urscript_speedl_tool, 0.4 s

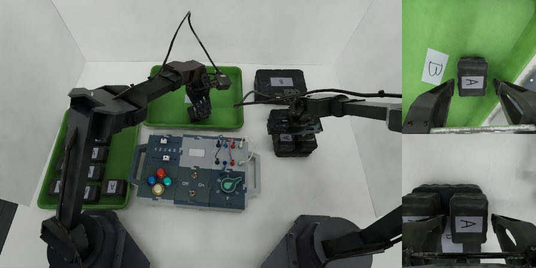R 261 682 315, 0 100 0, -100 0 -1, 66. L -26 699 444, 1 100 0, 33 -1 -94, 66. Camera 746, -2 90 44, 100 2 0

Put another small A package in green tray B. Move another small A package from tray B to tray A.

speedl(in_tool([0.000, 0.002, 0.005, 0.00, 0.00, 0.00]), a=5) # right
rq_move(0) # right
speedl(in_tool([0.004, -0.003, 0.006, 0.00, 0.00, 0.00]), a=5) # left
rq_move(0) # left
